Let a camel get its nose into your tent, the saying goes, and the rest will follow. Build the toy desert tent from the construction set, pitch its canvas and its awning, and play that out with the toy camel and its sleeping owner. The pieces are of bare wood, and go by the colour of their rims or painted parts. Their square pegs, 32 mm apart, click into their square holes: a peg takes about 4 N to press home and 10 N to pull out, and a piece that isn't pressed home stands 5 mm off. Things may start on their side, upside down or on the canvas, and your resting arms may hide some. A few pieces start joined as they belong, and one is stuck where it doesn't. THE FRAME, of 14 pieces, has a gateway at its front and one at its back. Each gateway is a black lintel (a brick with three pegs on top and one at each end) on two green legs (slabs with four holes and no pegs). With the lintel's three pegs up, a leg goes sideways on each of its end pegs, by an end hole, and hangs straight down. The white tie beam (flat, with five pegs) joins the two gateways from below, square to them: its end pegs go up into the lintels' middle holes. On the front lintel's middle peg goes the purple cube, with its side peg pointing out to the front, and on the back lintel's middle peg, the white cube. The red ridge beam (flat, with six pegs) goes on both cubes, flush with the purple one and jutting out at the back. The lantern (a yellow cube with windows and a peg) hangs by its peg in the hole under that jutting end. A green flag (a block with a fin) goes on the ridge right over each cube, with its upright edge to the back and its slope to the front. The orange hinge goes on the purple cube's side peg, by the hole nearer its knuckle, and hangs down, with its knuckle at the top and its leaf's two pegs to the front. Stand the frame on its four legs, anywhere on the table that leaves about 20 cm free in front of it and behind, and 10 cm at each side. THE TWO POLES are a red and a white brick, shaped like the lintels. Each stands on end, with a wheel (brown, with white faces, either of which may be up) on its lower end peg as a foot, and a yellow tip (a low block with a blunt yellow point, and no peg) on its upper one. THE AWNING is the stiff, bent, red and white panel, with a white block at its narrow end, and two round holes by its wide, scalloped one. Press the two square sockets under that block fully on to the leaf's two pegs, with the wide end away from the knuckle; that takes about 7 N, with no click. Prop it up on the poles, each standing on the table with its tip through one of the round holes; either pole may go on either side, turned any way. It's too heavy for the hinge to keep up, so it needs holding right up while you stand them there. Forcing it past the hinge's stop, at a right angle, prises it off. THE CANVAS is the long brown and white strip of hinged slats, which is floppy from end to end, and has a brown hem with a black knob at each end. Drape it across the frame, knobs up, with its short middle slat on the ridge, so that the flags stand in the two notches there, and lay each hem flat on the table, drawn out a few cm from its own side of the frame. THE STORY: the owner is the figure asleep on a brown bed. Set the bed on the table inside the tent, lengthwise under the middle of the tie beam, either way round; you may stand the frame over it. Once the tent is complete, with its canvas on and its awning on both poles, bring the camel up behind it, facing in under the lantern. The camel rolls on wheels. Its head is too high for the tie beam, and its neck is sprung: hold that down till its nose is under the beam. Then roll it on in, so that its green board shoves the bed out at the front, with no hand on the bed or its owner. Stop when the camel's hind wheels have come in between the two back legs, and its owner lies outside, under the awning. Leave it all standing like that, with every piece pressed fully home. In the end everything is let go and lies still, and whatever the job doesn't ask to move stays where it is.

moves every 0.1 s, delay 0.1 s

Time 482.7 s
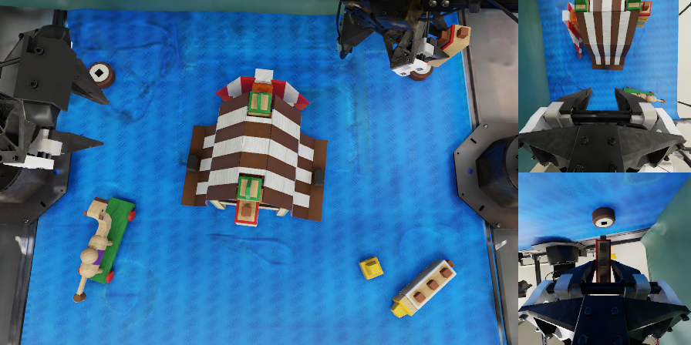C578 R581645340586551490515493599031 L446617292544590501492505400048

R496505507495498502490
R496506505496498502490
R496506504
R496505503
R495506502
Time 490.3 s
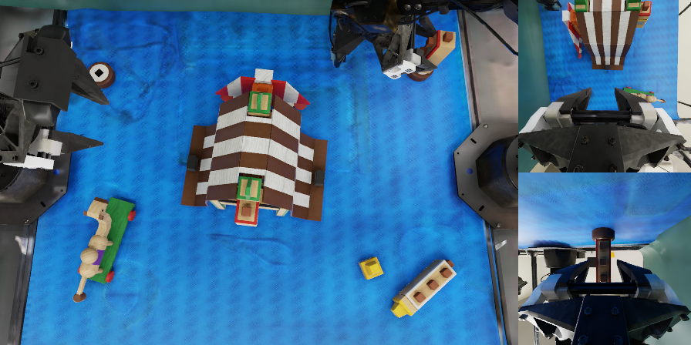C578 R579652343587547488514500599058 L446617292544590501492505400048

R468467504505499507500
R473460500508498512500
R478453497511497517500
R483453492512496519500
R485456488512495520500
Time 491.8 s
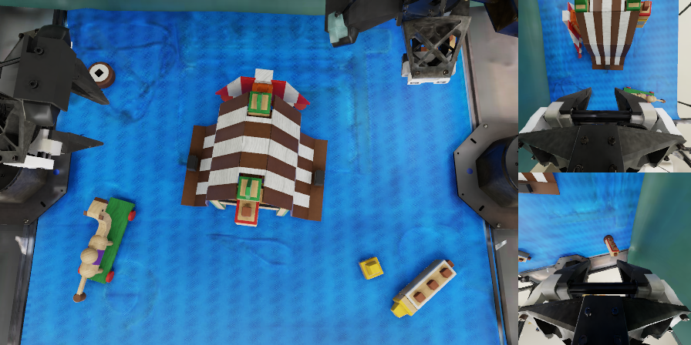C578 R555615321529593524501474597058 L446617292544590501492505400048

R484492470500493515500
R486493474500493513500
R485495470499492513500
R484496466498492514500
R485496467498493513500
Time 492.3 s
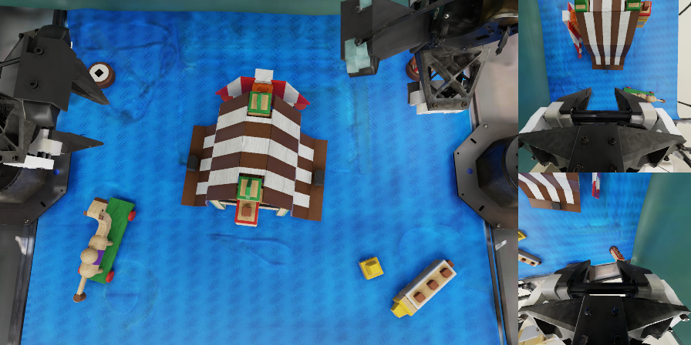C578 R551612310508596525497475597058 L446617292544590501492505400048

R486498465497492512500
R487499463496492512500
R487499461495492512500
R487501458494491511500
R489504457494491510500
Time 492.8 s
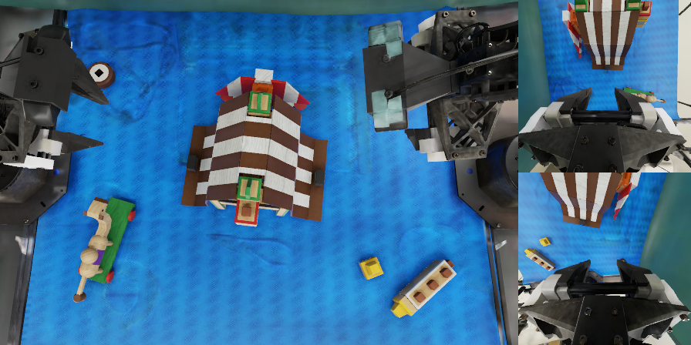C578 R546611294489597520490479597058 L446617292544590501492505400048

R489505455493491509500
R492503470495494506500
R493505470495495505500
R494508465494495505500
R494509456493492505500
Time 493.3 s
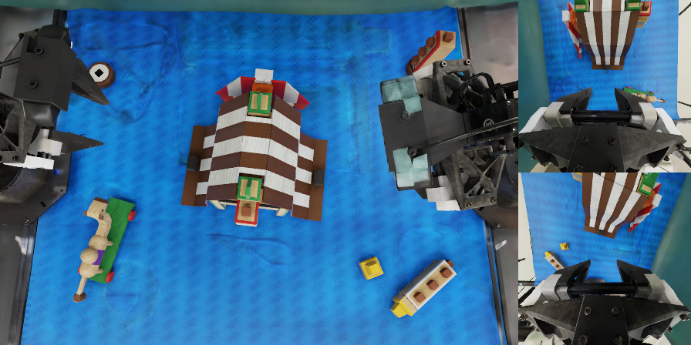C578 R544613280478597510483486597058 L446617292544590501492505400048

R496507468495494504500
R497511470495495501500
R497516468495496500500
R497520460495494499500
R498518468496495499500
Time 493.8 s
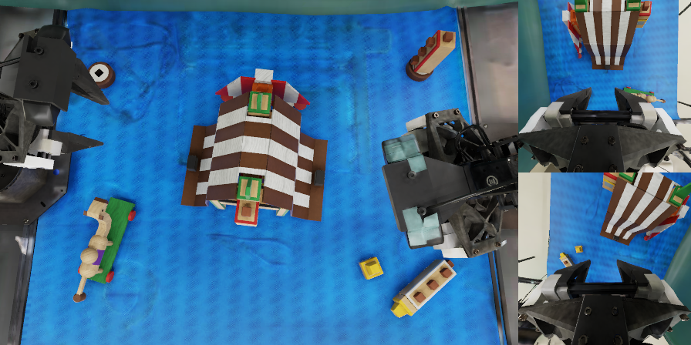C578 R544618266476597501475493597058 L446617292544590501492505400048

R499520470497495498500
R501523468497496496500
R503527463496495496500
R501519473497496497500
R502523477499497496500
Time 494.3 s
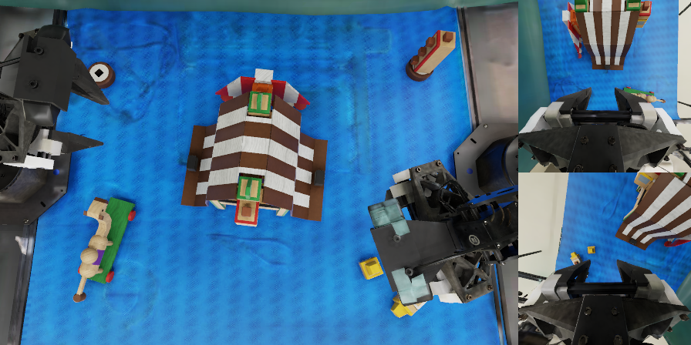C578 R545627254480598495468498595058 L446617292544590501492505400048

R503529477500498494500
R506535473500497492500
R504525480500498494500
R504527485501498493500
R505534487503499492500
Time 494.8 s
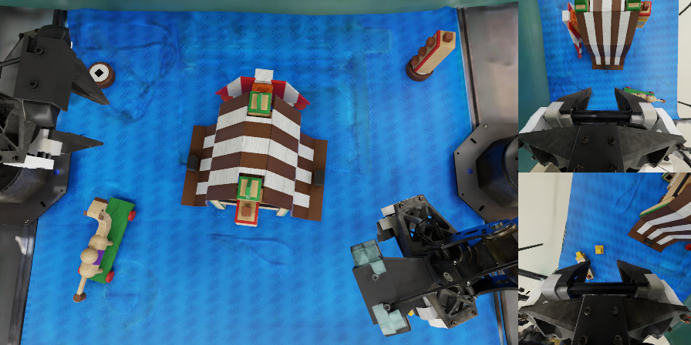C578 R547637247489599496466500594058 L446617292544590501492505400048

R506538487503499491500
R505526490502499494500
R503522493502499495500
R503522495502499495500
R503523495502500496500
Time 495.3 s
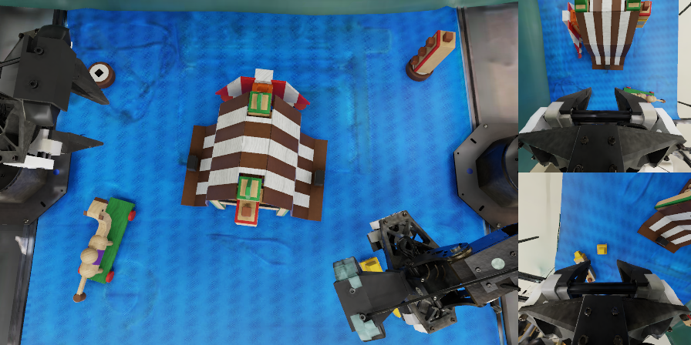C578 R549649244499600500465500594058 L446617292544590501492505400048

R502519496502499497500
R501515496
R501512497
R500511496
R501511496
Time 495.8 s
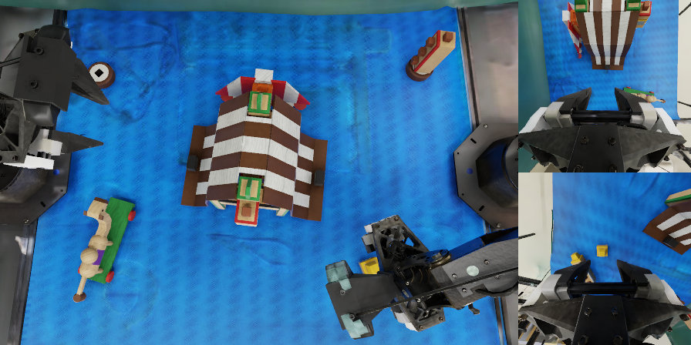C578 R549655244502600502465499594058 L446617292544590501492505400048

R500512497500500499500
R501512497
R500510497
R500507497
R500505497
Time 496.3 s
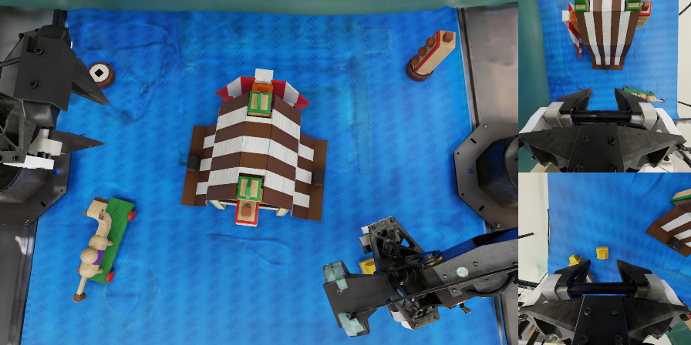C578 R549658244502600502465499594058 L446617292544590501492505400048

R500503498
R500503497
R500503498
R500502497
R500503497
R501503498
R500502498
R500503498
R500503498
R500502497
R500502497
R500502497
R500511497
R500518497
R500520497
R500518497
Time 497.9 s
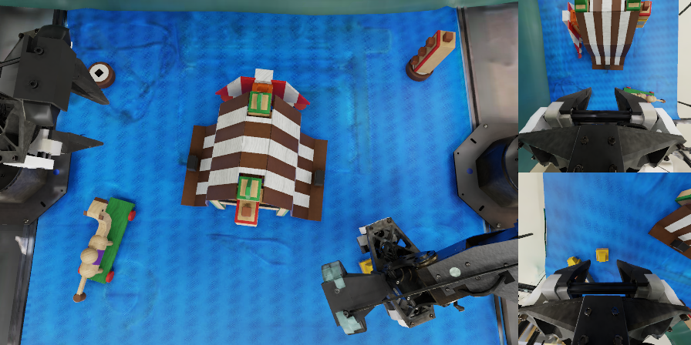C578 R549662244502600502465499594058 L446617292544590501492505400048

R500516497
R500514497
R500512497
R500509497
R501509498
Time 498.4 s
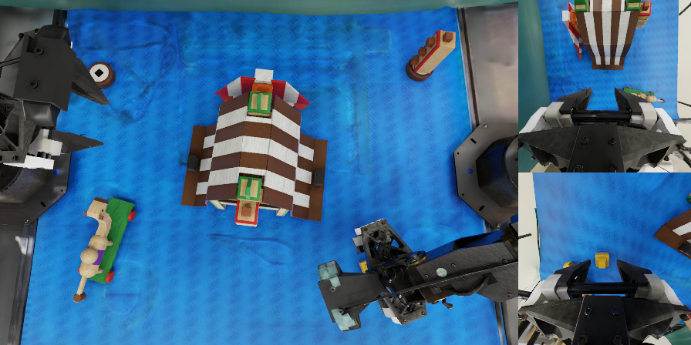C578 R549667244502600502465499594058 L446617292544590501492505400048

R501510498
R501511497
R501509497
R501506498
R501504498
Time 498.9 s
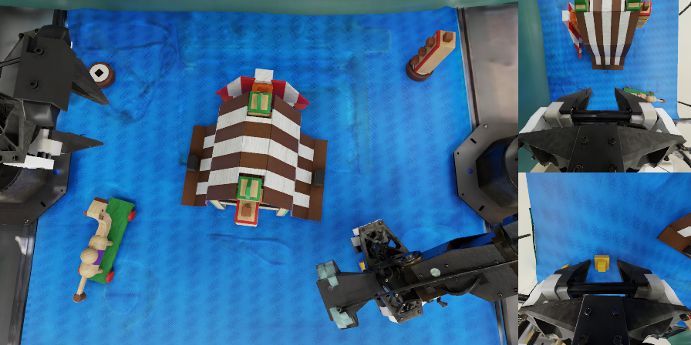C578 R549669244502600502465499594058 L446617292544590501492505400048

R501503498
R501503498
R501503498
R501503498
R501503498
R501503498
R501502498
R501501498
hold
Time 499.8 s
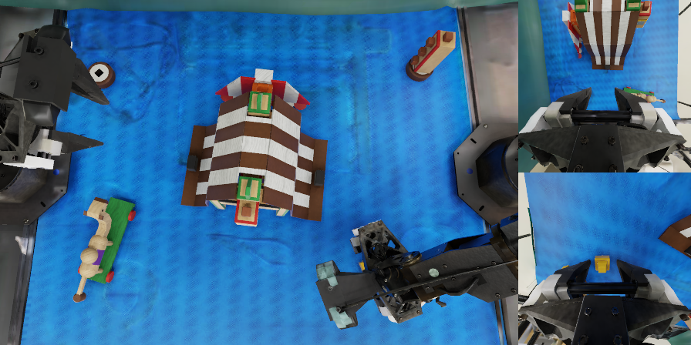C578 R549670243503600502465499594058 L446617292544590501492505400048

hold
hold
hold
R500500499500500500460
R500500500500500500460
R499499500500500500460
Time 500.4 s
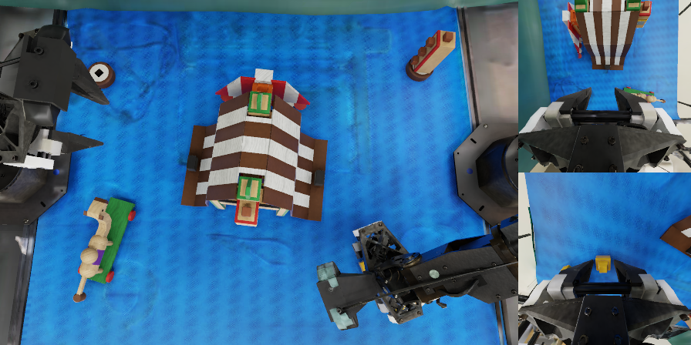C578 R550670243503600502465499594030 L446617292544590501492505400048

R499499500500500500470
R499499500500500500470
R499499500500500501470
R499499499
hold
hold
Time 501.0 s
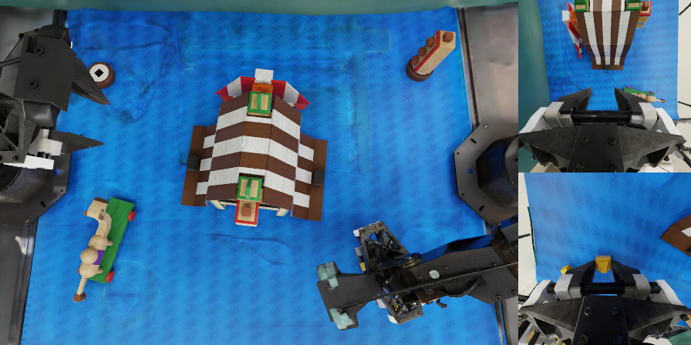C578 R550670243503600502465499594030 L446617292544590501492505400048

hold
R496485498499499502490
R494471496498499503490
R495463501498499503490
R496462506498499503490
R501470519
